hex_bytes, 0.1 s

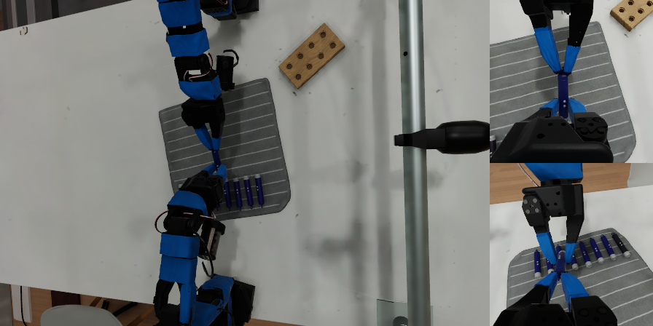R -276 556 -6, -3 49 -87, -100 7 7, 5. L -254 575 -52, 1 87 50, 100 0 -2, 12. Camera 665, -34 94 -7, 94 34 0

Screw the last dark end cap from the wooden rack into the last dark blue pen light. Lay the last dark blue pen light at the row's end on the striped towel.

7F57FE7FF7FF7FB8EFFFF7FE800805800800800FFF
